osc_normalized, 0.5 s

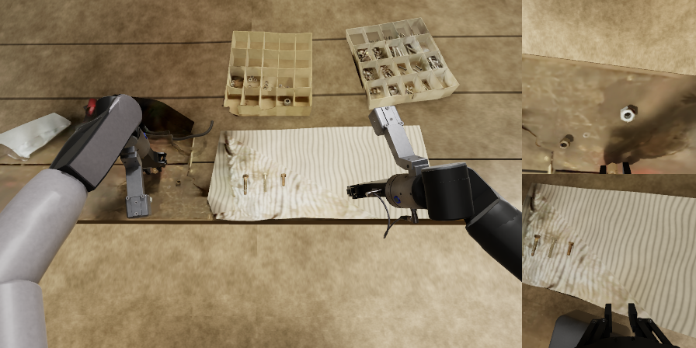R 505 -185 111, 40 28 -87, 24 -95 -20, 20. L 608 272 5, 18 3 -98, -16 99 0, 20. Camera 156 -7 858, 46 2 -89, 1 -100 -2

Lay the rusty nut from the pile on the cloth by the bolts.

[0.000, 0.000, 0.000, 0.000, 0.000, 0.000, 0.44, 0.003, 0.000, 0.003, 0.005, -0.008, 0.000, 0.99]
